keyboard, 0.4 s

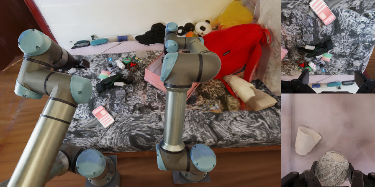R 178 915 915, 0 100 0, -60 0 -80, 56. L -316 558 532, -2 87 49, -100 0 -4, 88. Camera 980, -2 82 57, 100 3 0

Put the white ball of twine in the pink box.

R> a1 f18 x41
